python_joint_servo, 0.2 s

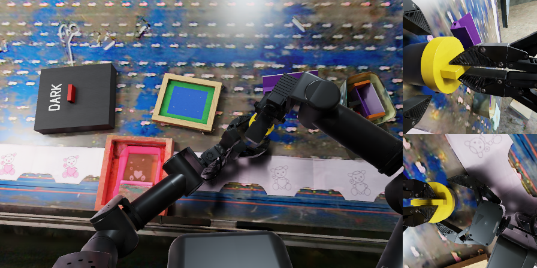R joints -66 -38 78 -88 23 -8 79, 472 -120 88, 5 7 -100, 54 84 8, 10. L joints -23 17 -58 -72 23 -2 -6, 478 -126 14, 57 -75 -33, -80 -60 -1, 100. Camera 153 -3 1015, 28 9 -95, 4 -100 -8
right.servo_j([-1.156, -0.659, 1.361, -1.540, 0.402, -0.143, 1.371])
right.gripper.move(0.010)
left.servo_j([-0.408, 0.291, -1.006, -1.261, 0.405, -0.028, -0.098])
left.gripper.move(0.100)

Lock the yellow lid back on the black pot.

right.servo_j([-1.178, -0.602, 1.381, -1.476, 0.401, -0.145, 1.415])
right.gripper.move(0.000)
left.servo_j([-0.411, 0.292, -1.007, -1.260, 0.405, -0.028, -0.100])
